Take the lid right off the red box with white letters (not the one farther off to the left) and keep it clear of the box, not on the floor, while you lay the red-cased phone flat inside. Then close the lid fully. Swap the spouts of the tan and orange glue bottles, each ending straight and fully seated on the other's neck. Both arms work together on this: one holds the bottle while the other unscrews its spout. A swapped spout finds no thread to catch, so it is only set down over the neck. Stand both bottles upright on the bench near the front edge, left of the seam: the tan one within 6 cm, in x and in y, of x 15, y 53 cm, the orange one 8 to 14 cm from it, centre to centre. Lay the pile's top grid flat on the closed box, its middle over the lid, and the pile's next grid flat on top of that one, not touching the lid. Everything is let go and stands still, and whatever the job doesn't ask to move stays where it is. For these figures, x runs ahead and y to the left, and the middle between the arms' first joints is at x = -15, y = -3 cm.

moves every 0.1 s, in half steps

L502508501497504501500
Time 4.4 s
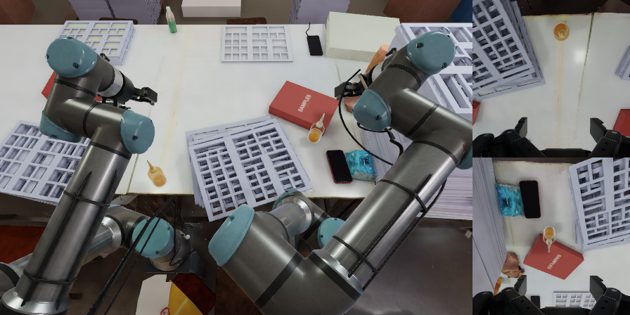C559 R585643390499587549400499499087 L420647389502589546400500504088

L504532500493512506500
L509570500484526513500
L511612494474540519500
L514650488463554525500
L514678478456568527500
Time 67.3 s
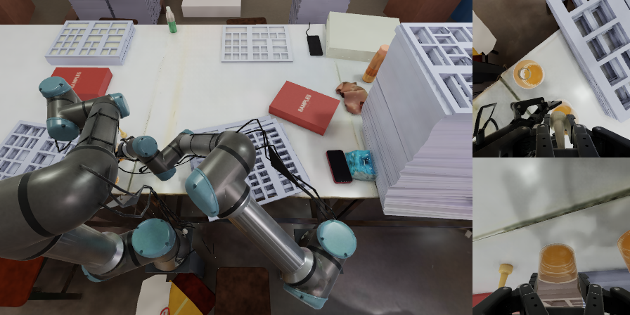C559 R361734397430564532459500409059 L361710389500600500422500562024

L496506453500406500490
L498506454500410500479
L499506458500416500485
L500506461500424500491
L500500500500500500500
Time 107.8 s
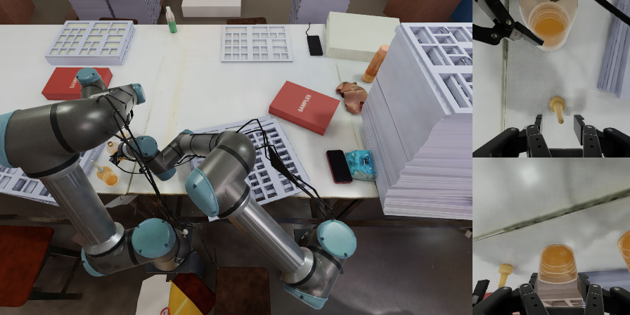C559 R361734397430564532459500409059 L358739431500600499400500501048

L499534462
L499514482
L499504493
L498496499
L498492506
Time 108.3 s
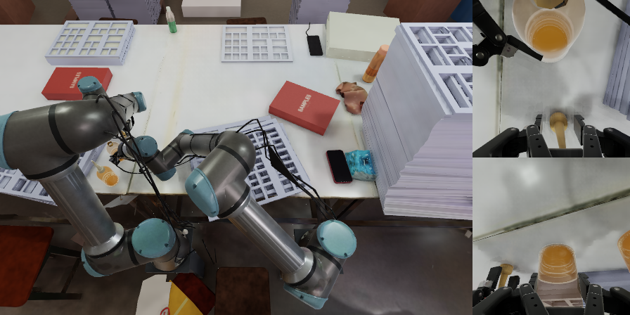C559 R361734397430564532459500409059 L359743426500600499400500501048

L499492506
L499492508
L499494508
L499496506
hold
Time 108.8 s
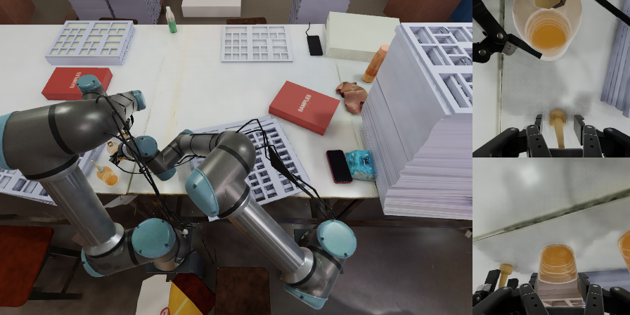C559 R361734397430564532459500409059 L358742427500600500400500501048

hold
L501504498
L502504496
L502504496
L501504498
L502504496
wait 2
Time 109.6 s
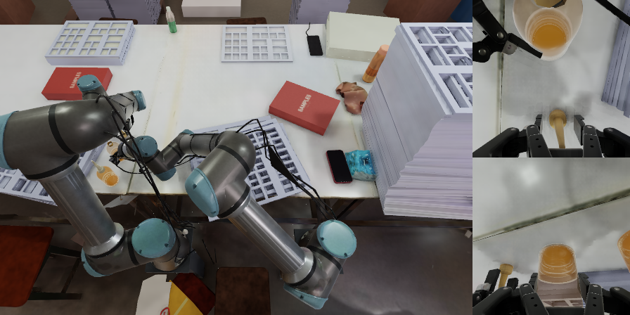C559 R361734397430564532459500409059 L358742427500600499400500501048

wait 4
L499502502
L499506502
L499510502
L499514502
L500512500
L500510500
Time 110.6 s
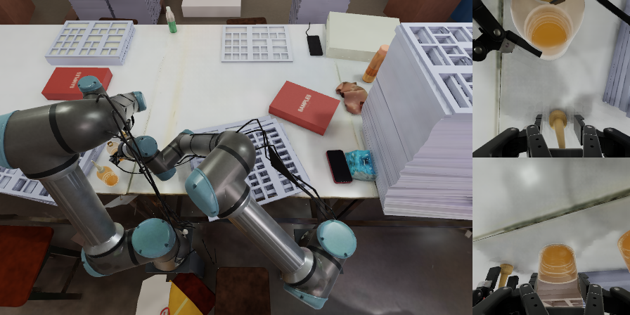C559 R361734397430564532459500409059 L358743427500600500400500501048

L500508500
L500506500
L500504500500500500460
L500504500500500500460
L500502500500500500460
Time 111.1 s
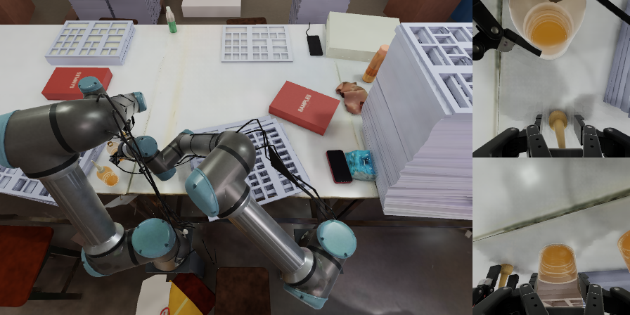C559 R361734397430564532459500409059 L358744427500600500400500501048

hold
L500502500500500500463
L500502500500500500473
L500490500500500500473
L500478500500500500473
L500466500
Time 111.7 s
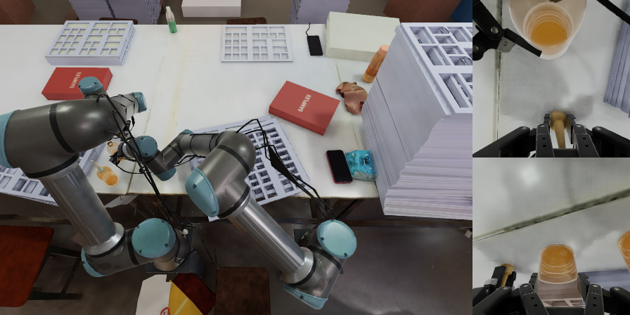C559 R361734397430564532459500409059 L358744427500600499400500501026

L500454500
L499446502
L499446502
L499444502
L499444502
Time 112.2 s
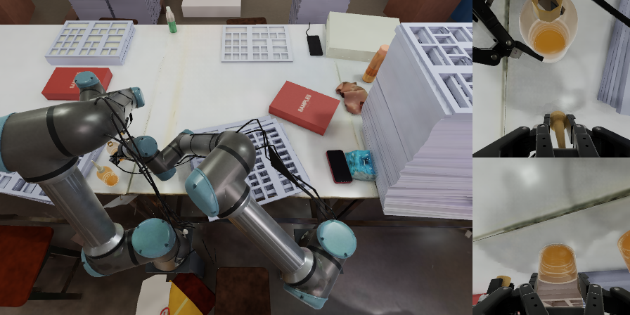C559 R361734397430564532459500409059 L358737427500600499400500501026

L499456502
L499468502
L499480502
L499486502
L499492502
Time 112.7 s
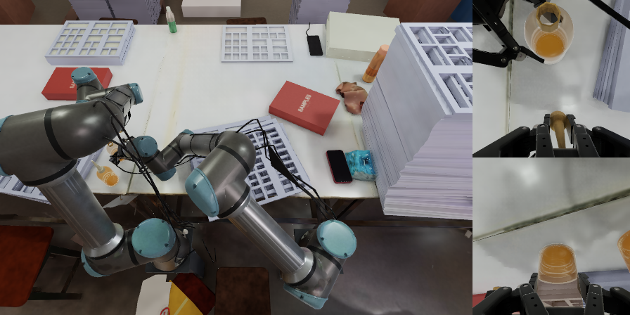C559 R361734397430564532459500409059 L358733427500600499400500501026

L499496502
hold
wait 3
L503474482
L511414435
L521360387
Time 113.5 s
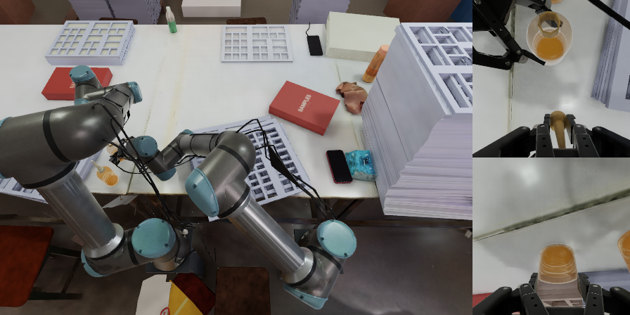C559 R361734397430564532459500409059 L359729425500600500400500501026

L523350371
L520380393
L515424426
L508460456
L504482476
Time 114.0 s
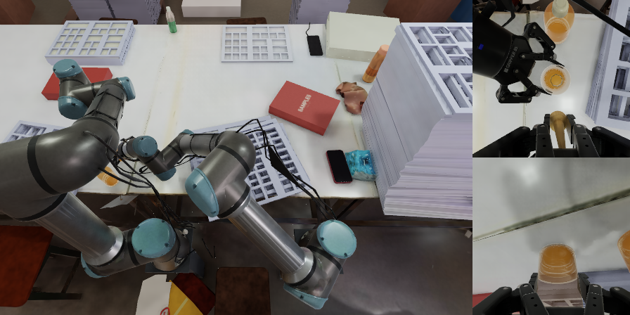C559 R361734397430564532459500409059 L361712412500600500400500501026

L502492486
L501498492
L500500496
hold
hold
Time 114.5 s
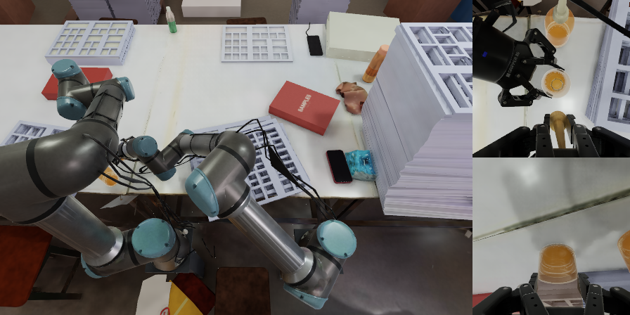C559 R361734397430564532459500409059 L362712410500600500400500501026

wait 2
L500504474
L498510423
L500514395
L500510409
L501508433
L501504461
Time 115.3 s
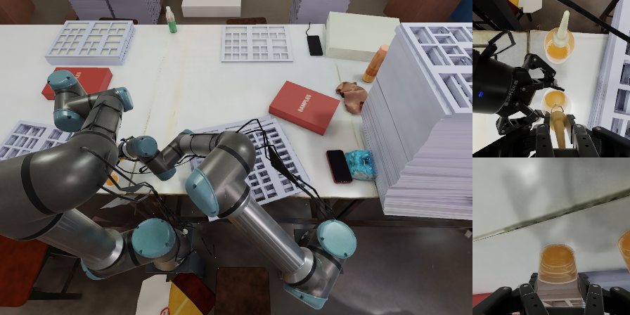C559 R361734397430564532459500409059 L361713399500600499400500501026

L502502481
L501500492
hold
hold
hold
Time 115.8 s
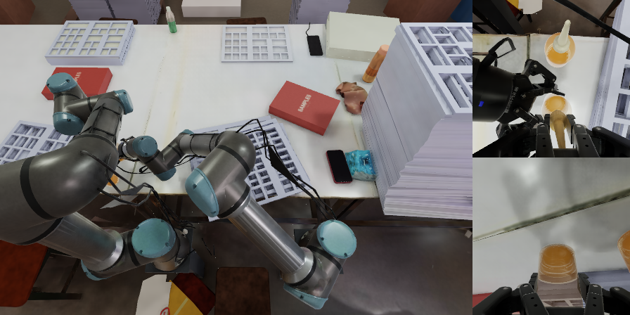C559 R361734397430564532459500409059 L362713397500600500400500501026

hold
L499502502
L499504502
L499506502
L499508502
L500510500
L500508500
L500508500
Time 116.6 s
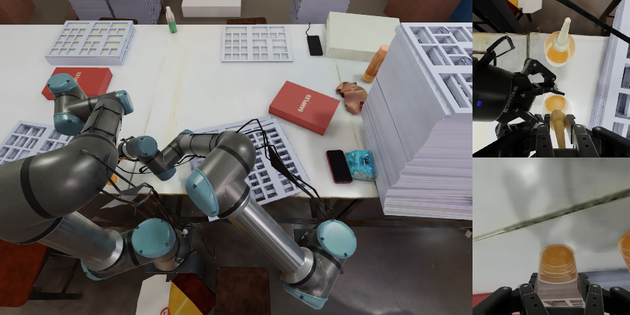C559 R361734397430564532459500409059 L361714397500600500400500501026

L500510500
L500510500
L501510498
L501510498
L501508498
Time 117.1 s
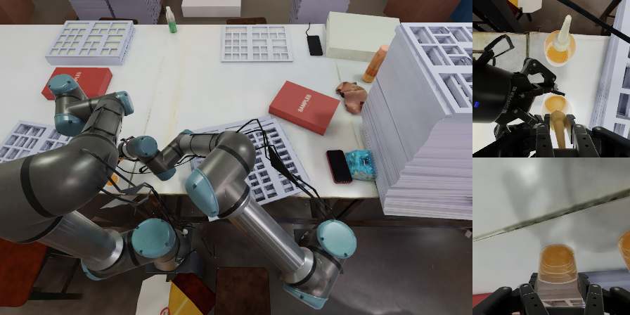C559 R361734397430564532459500409059 L362715397500600500400500501026

L500508500
L500506500
L500504500
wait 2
L500508500
L500512500
L500512500
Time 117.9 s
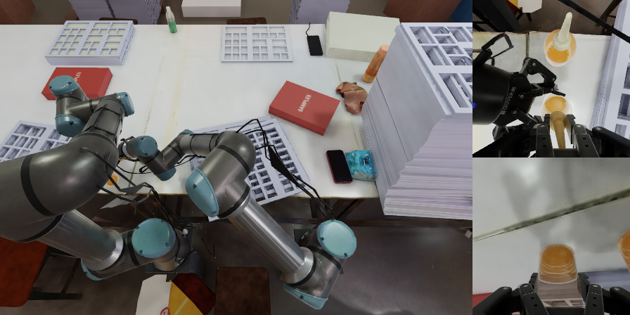C559 R361734397430564532459500409059 L362716397500600500400500501026

L500510500
R502500501500500500529 L500508500500500500521
R502498501500500500529 L500504500500500500522
R502498501500500500529 L500504500500500500522
R502498501500500500529 L500502500500500500522
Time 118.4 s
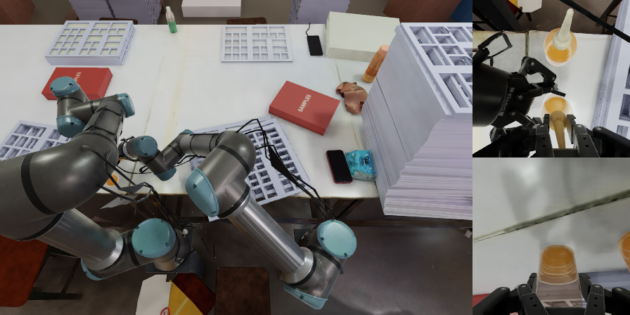C559 R361734397430564532459500409070 L362717397500600500400500501036

R500496500500500500524 L500490500500500500520
R500496500500500500509 L500476500
R509488495 L500464500
R515480491 L499452502
R523472488 L499448502
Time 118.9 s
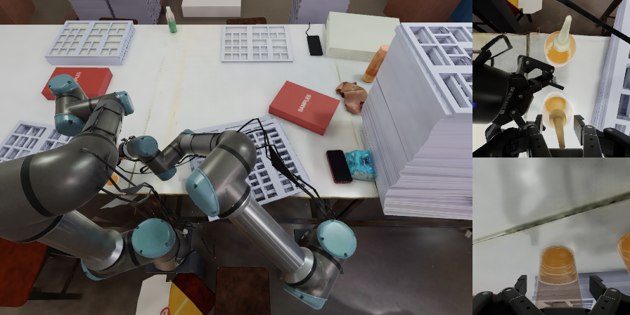C559 R362734397431565532458500409087 L362715397500600499400500501048

R528468486 L500448500
R530466487 L500446500
R532466486 L500446500
R532466486 L499446502502500501540
R532466486 L499446502502500501540
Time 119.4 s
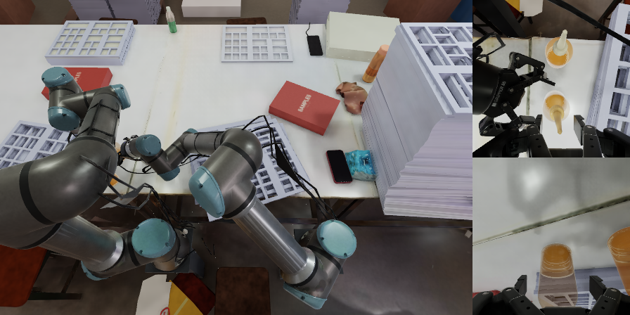C559 R367729395431565532458500409087 L362707397500600499400500501048

R531464485 L499446502502500501540
R528462486 L499446502500500500540
R522466490 L499458502500500500529
R516470494 L500468500500500500513
R511476496 L500480500
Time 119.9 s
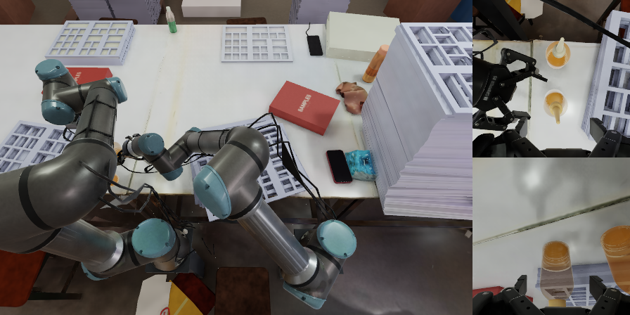C559 R370724393431565532458500409087 L362701397500600499400500501087

R506480496 L500488500
R503482497 L500492500
R503484499 L499494502
R503486499 L499494502
R501488498 L499496502
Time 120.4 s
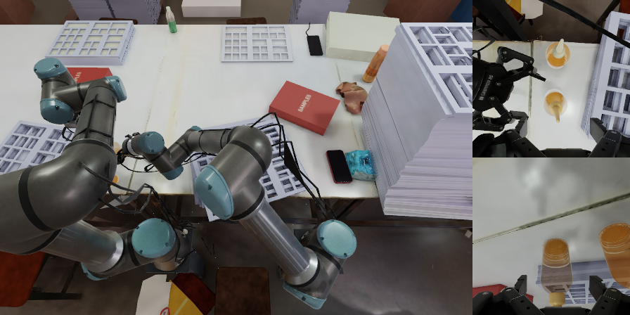C559 R371722393431565532458500409087 L362700397500600500400500501087

R501488498
R500490500
R500490500
R500490500
R500490500
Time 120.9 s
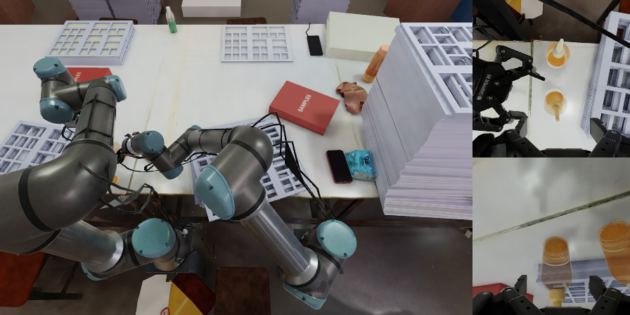C559 R371720393431565532458500409087 L361700397500600500400500501087

R500490500
R498488499
R498488499
R498488499
R498488499
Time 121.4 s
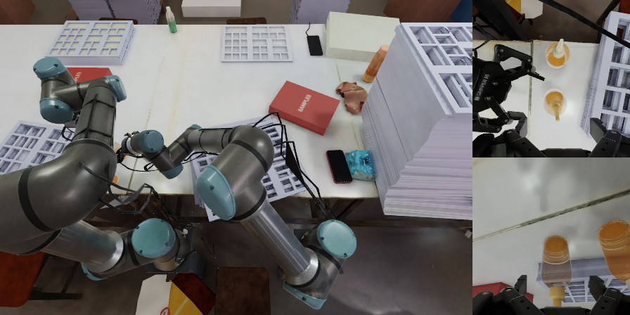C559 R371719393431565532458500409087 L361700397500600500400500501087

R498490499
R497492501
R497494501
R497494501
R498494499
R500496500
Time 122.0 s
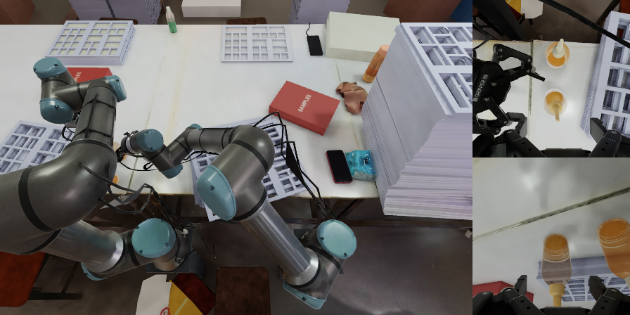C559 R371718393431565532458500409087 L361700397500600500400500501087

hold
hold
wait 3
R515500515498504499500
R554498561494514499500
R620492626489532500500
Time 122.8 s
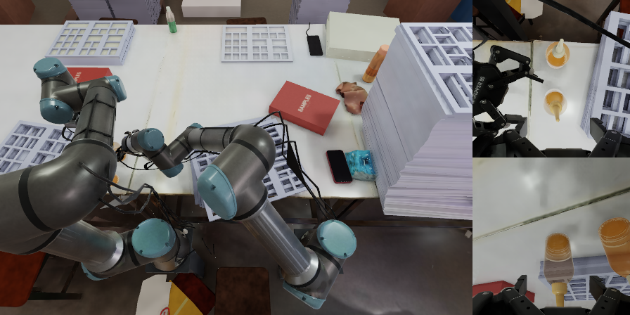C559 R373718395431565533457500410087 L361700397500600500400500501087

R703488697481554498500
R682490673483548499500
R755488712478564499500
R700490658483550499500
R782490689478568501500
